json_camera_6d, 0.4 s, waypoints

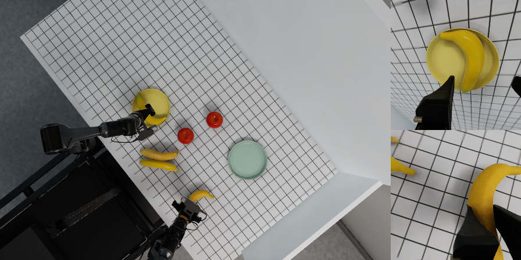R -20 332 1311, 25 -37 89, 83 56 1, 36. L -244 -66 1286, 4 -21 98, -85 51 14, 99. Camera 1368, 0 -4 -100
{"right": {"position": [-0.020, 0.332, 1.311], "rotation": [0.504, -0.738, -0.448, 0.828, 0.561, 0.006], "gripper": 0.036}, "left": {"position": [-0.244, -0.066, 1.286], "rotation": [0.525, 0.837, 0.153, -0.850, 0.507, 0.143], "gripper": 0.099}}

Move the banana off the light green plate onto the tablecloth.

{"right": {"position": [-0.026, 0.337, 1.326], "rotation": [0.501, -0.738, -0.452, 0.830, 0.557, 0.010], "gripper": 0.021}, "left": {"position": [-0.244, -0.066, 1.286], "rotation": [0.528, 0.837, 0.143, -0.848, 0.510, 0.147], "gripper": 0.100}}
